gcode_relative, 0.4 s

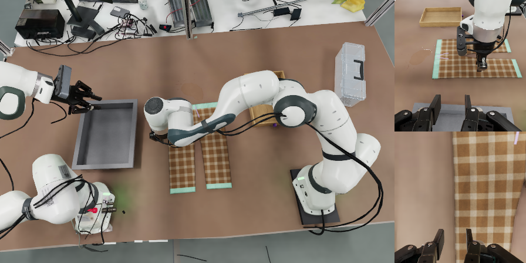R 237 161 104, -1 0 -100, 1 -100 0, 36. L 328 405 354, 0 -71 -71, -100 0 0, 37. Camera -183 30 1201, 38 -2 -92, -8 -100 -1

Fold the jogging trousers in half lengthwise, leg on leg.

T1 G91 G1 X-1.1 Y-1.1 Z-1.0 A0.0 B-0.2 C0.1 S35.7
T2 G91 G1 X0.0 Y0.0 Z0.0 A0.0 B0.0 C0.0 S35.9
